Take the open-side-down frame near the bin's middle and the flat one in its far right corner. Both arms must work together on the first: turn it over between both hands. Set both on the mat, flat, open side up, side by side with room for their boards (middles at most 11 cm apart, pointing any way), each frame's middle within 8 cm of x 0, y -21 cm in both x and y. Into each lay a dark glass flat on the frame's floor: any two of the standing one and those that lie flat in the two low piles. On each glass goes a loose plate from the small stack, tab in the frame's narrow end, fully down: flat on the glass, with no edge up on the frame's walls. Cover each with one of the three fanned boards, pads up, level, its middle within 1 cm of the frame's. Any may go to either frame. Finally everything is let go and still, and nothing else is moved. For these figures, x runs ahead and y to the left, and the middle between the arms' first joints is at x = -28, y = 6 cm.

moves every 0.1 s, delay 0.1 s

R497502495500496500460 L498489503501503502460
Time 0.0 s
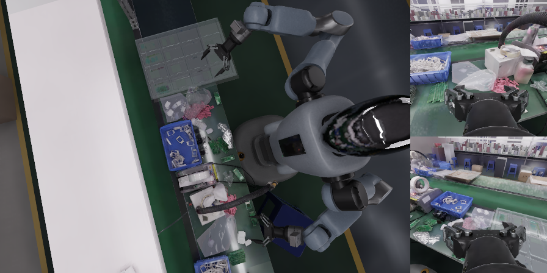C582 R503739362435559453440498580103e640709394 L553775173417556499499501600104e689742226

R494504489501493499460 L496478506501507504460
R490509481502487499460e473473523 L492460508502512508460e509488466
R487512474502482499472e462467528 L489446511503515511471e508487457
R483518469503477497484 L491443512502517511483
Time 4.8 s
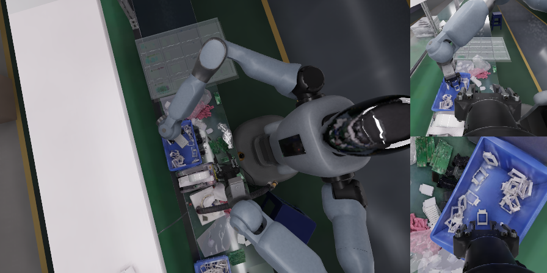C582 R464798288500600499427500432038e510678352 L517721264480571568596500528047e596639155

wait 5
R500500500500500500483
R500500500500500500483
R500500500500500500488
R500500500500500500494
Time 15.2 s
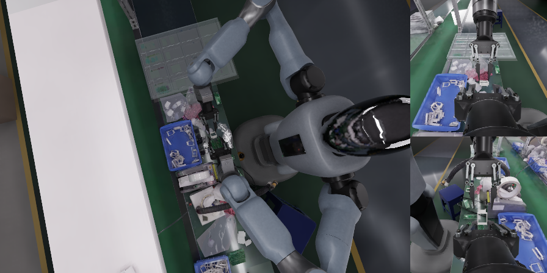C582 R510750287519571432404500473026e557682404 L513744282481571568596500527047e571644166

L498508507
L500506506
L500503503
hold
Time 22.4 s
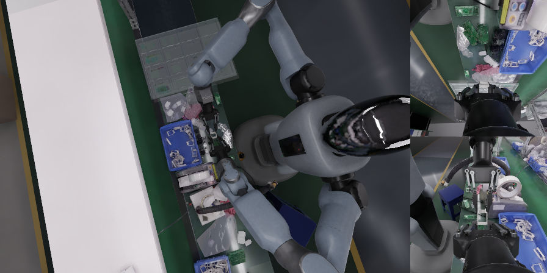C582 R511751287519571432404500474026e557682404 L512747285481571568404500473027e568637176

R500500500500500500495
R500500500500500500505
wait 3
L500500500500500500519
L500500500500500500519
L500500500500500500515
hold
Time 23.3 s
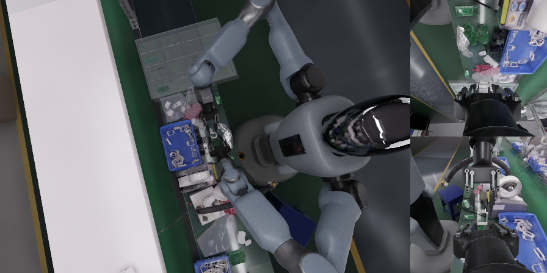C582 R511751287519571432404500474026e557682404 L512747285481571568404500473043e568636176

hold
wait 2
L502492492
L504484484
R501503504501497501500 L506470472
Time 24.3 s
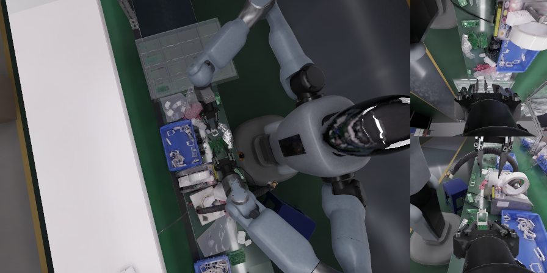C582 R512754290521574436406497466027e557682403 L516732270482571568404501473045e587631166

R505527537510479512500 L511464454
R508530542512476513500 L509470459
R508533545513475515500 L506473463
R510532541512475514500 L504479470
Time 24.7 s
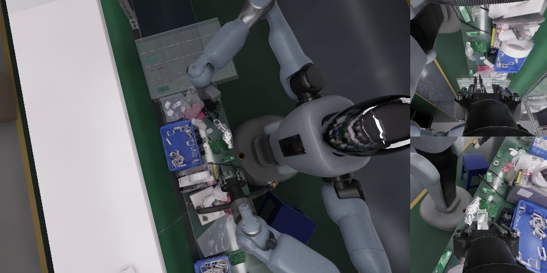C582 R514767308523588459426488434027e557682404 L522717250482571568404501474045e609632157

R511530538511476513500 L503482475
R509530530510479511500 L502488483
R508530524510481510500 L501491488
R506529516509482509500 L500495493
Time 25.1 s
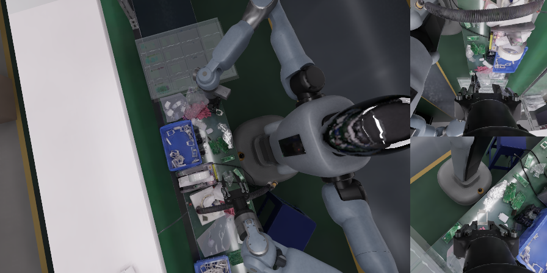C582 R517780323515597481454490412026e560683405 L524711241481571568404500473045e618634154

R506527510508484508500 L499497496
R504525506506486507500
R504523504505488506500
R503519502505490505500
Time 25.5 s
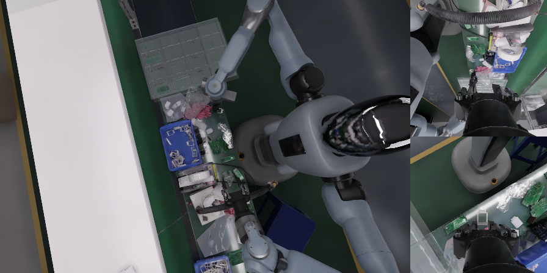C582 R518791327506600494476495403026e557683404 L524710240481571568404500473045e619634154

R503516500504492504500
R501512500502495503500
R501508501502497502500
R499504501
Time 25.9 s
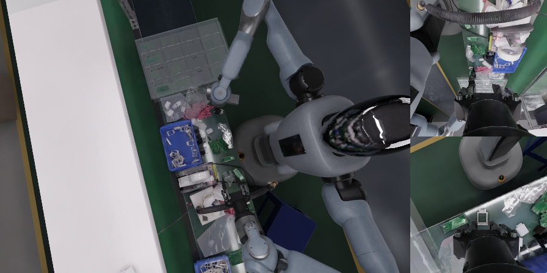C582 R518797327501600499486499401027e553684402 L524710240481571568404500473045e619635154

hold
hold
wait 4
R500502501
R501504501
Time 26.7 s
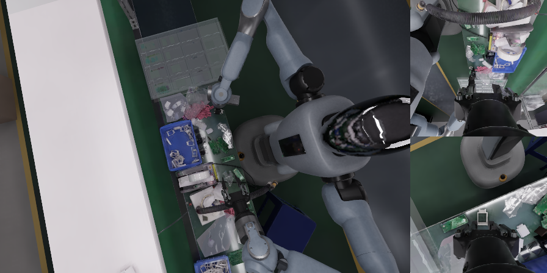C582 R518798327500600500487500401027e552684401 L524710240481571568404500473045e619635154

R501504501
R500502500
R499501500
R500502500
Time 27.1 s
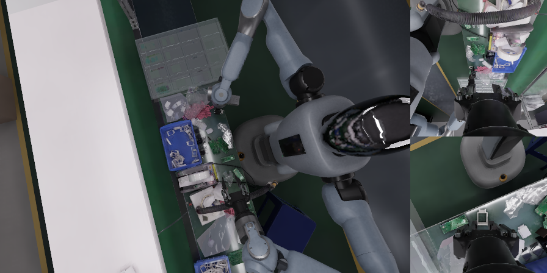C582 R519799327500600500487500401027e552684401 L524710240481571568404500473045e619635154

R500502501
R500502501
hold
R500500500
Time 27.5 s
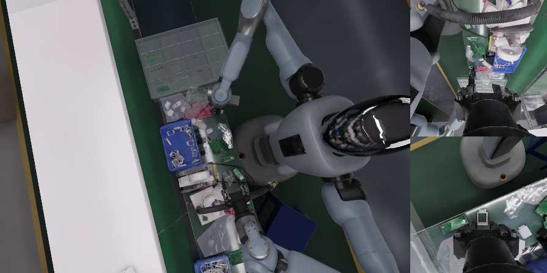C582 R519799327500600500487500401027e552684401 L524710240481571568404500473045e619635154

hold
R500499500
R500498501
hold
R500500500500500500514
R501501500500500500508
R501501500500500500505
hold
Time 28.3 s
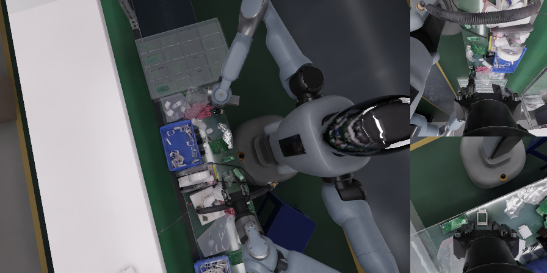C582 R519799327500600500486500401035e552684401 L524710240481571568404500473045e619635154

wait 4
R500493500
R500485500
R498470498499496501500
R497460497499493502500
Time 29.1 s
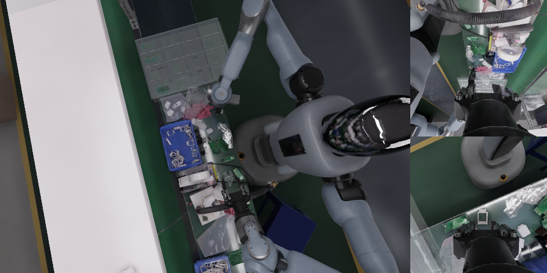C582 R519797328500600500486500401035e553684402 L524710240481571568404500473045e619635154

R475460486499491503500
R456464476499488504500
R440471473500488505500
R437478472500489504500
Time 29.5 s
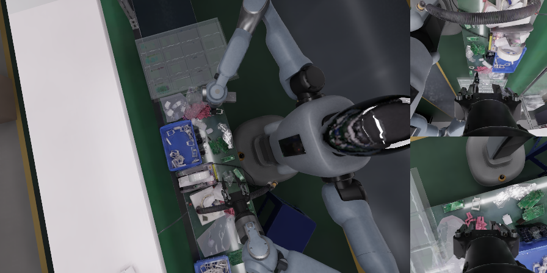C582 R508781321497600499503499400035e549680399 L524710240481571568404500473045e619635154

R435484471499490503500
R434488472499490503500
R433493473500490504500
R433497473500490504500
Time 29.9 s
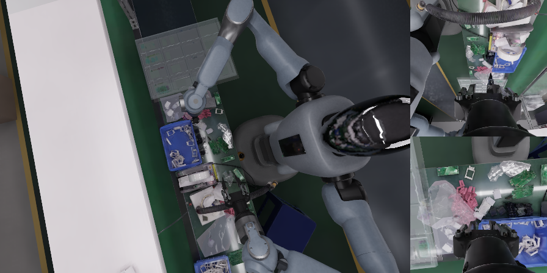C582 R483775309493600497520499402035e532674385 L524710240481571568404500473045e619635154

R439501475499491503500e468471451
R443504479499492503500e472437432
R455512492502492504500
R464520500503493504500
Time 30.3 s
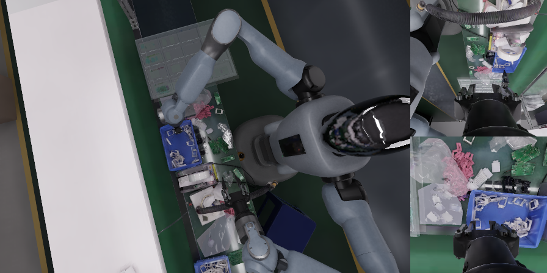C582 R460777297490599493535497406035e519663365 L524710240481571568404500473045e619635154

R486529500501495501500e489506480
R495525501500496501500
R498514501
R500508501e498493488
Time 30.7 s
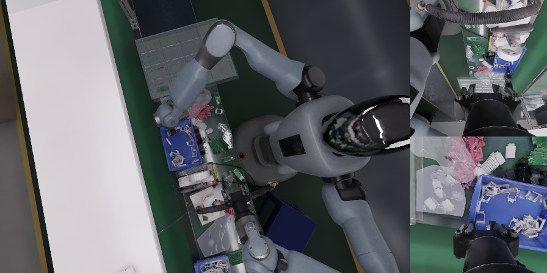C582 R454786296487599494542500409035e515662357 L524710240481571568404500473045e619635154

R498502501e499490489
R499499502
R499499501
hold
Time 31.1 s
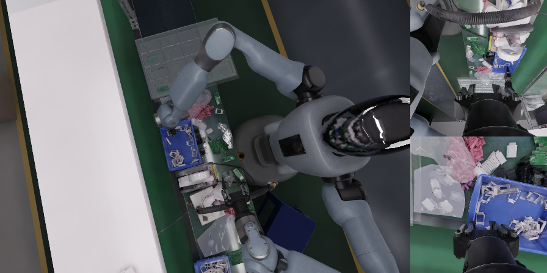C582 R454788296488599493543499409035e515660353 L524710240481571568404500473045e619635154

hold
R499499499502496500500
R498499497503493500500
R498499494505482498500
R499500494507473497500e495473445
R496497498511466498500
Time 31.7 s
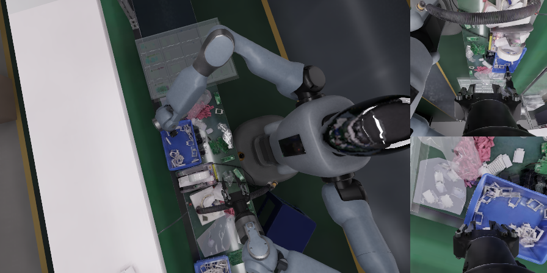C582 R455788294491600496560502420035e513658346 L524710240481571568404500473045e619635154

R495497502513462498500
R498499499512461496500e500491451
R499501499512460496500e503490448
R497498503513461497500
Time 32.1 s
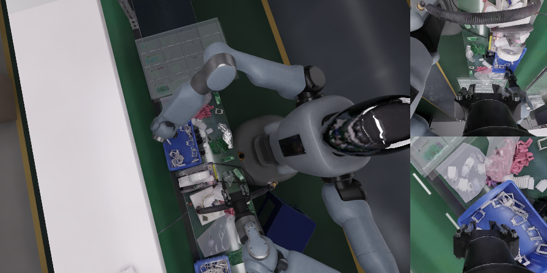C582 R454788293494599509594509466035e513652326 L524710240481571568404500473045e619635154

R498498502512463497500
R499499501510467497500
R500499501509471497500
R501500502507479498500e499502502
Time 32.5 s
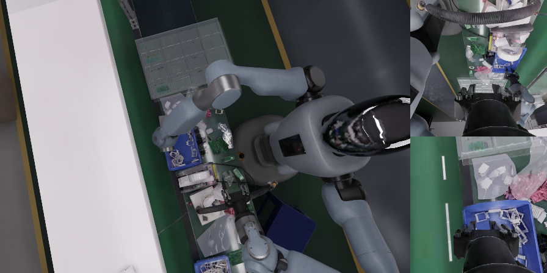C582 R453788294490597521598506519035e514650312 L524710240481571568404500473045e619635154

R502500500505485499500e496504512
R504502498501492498500
R504502497500495498500
hold
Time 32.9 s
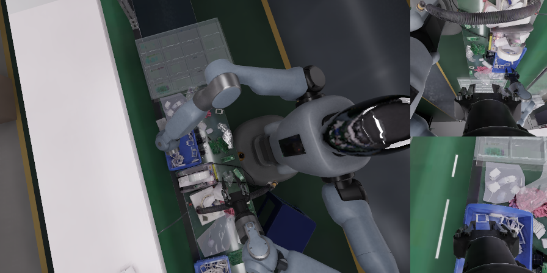C582 R453788294487596524592503539035e514650313 L524710240481571568404500473045e619635154

Re497503508
Re497503508
R503501499
R502500499
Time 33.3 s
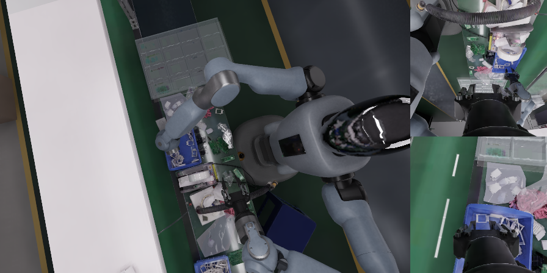C582 R453788294487596524592502540035e513651315 L524710240481571568404500473045e619635154

hold
hold
hold
hold
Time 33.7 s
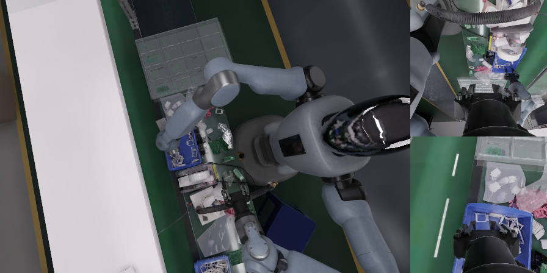C582 R454788294487596524592502540035e513651315 L524710240481571568404500473045e619635154

hold
hold
hold
R499508502501500500510
R498516504501500500510
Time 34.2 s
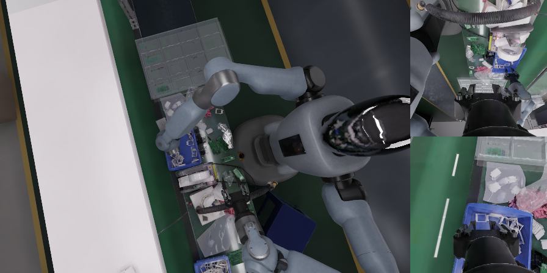C582 R454788294487596525592502540036e513652315 L524710240481571568404500473045e619635154

R497520505500500500508e492519510
R495518506e491519514
R498514503
R499510501
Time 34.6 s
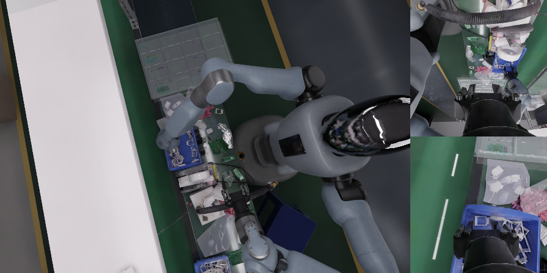C582 R453795296487596525592502540045e510658318 L524710240481571568404500473045e619635154

R497507500
R497506501e496510510
R497503501e497508510
R500502500
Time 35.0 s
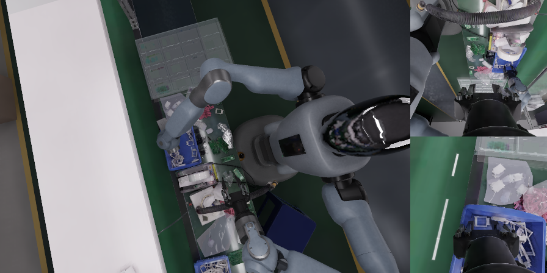C582 R452798297487596525592502540045e509660320 L524710240481571568404500473045e619635154

hold
hold
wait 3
R500500500500500500489
R500500500500500500489
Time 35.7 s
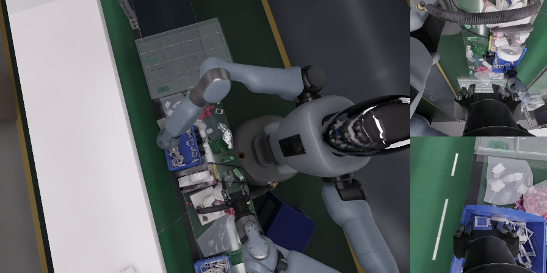C582 R452798297487596525592502540044e509661321 L524710240481571568404500473045e619635154

R500500500500500500492
R500500500500500500494
R500500500500500500494
R500500500500500500494
R502489497500500500504
R503478494
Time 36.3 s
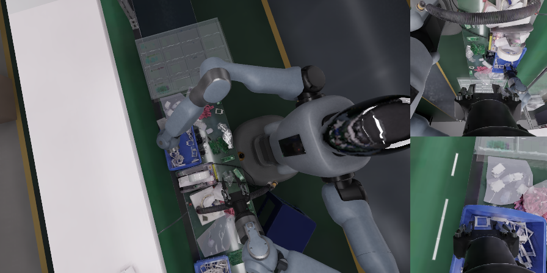C582 R452797297487596525592502540041e509660321 L524710240481571568404500473045e619635154

R503468491500501501490
R504465491500501500504
R512458495500505500500
R518452499500509500500e515468515
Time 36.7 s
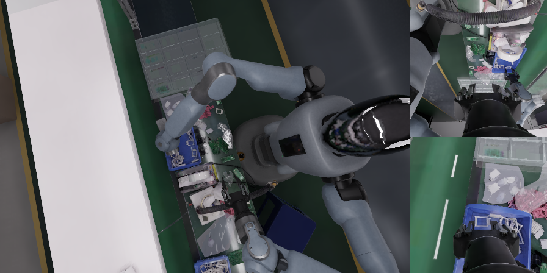C582 R454785294488596526593502537041e512652322 L524710240481571568404500473045e619635154

R538469511500511500500e516469525
R555489521499511500500
R569502529500510499490
R568503528500510499490e519475521
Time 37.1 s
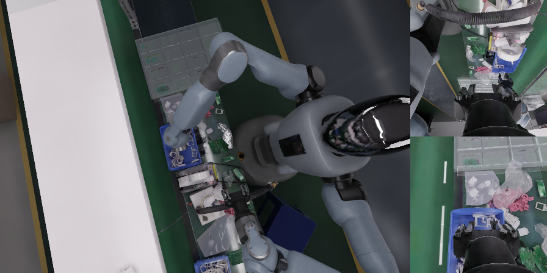C582 R470774300491596527598503521041e518641330 L524710240481571568404500473045e619635154

R569508524500509498504e517477510
R565511526502509500500
R566517523501509499500
R565520522501509499500
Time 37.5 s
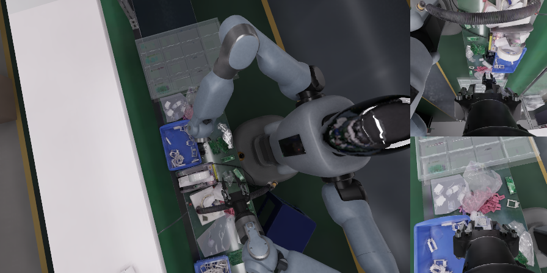C582 R496778309495596527600503506041e524634336 L524710240481571568404500473045e619635154

R558520520501509499500e501497494
R553519518501508498490e499500491
R535522512501506499504
R524526509501505499500
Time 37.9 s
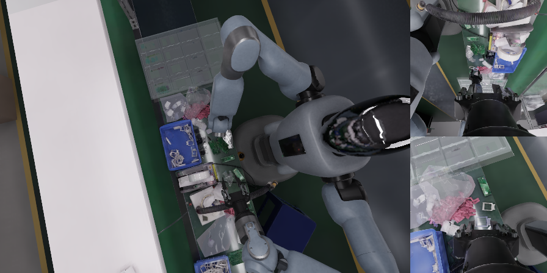C582 R517787315500596528600503492041e524633334 L524710240481571568404500473045e619635154

R512523505500504500500e491509473
R506519503500503500490e495505468
R499513503
R499510502501500500504
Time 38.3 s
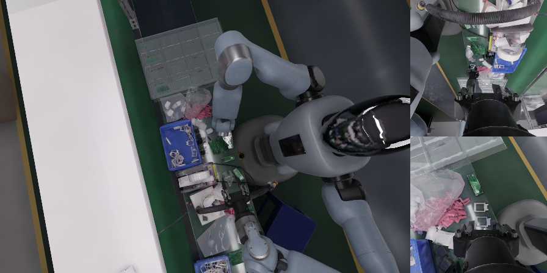C582 R522795316501596528599502487041e520637326 L524710240481571568404500473045e619635154

R499507501
R499507501e498503491
R499504501e500501492
R499501502
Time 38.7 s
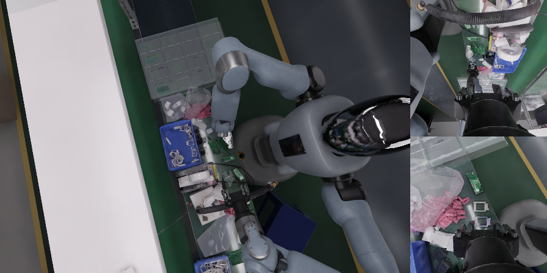C582 R522798316501596528599502488041e519640323 L524710240481571568404500473045e619635154

R499500501500501500490
R499500500500501500504
hold
hold
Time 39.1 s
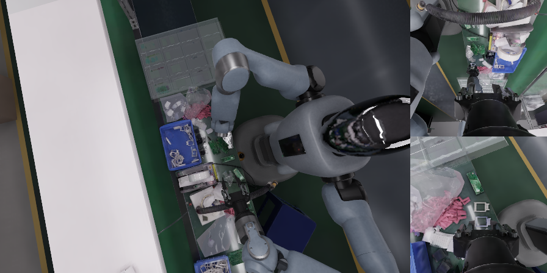C582 R521798316502596528599502487041e519640323 L524710240481571568404500473045e619635154

R500500501500500500490
R500500501500500500514
R500500500500500500507
hold
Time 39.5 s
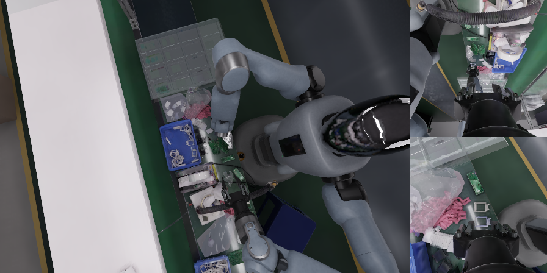C582 R521798317502596528599502487046e519640323 L524710240481571568404500473045e619635154

hold
hold
hold
R500494500499501500500
R500487500498502501500
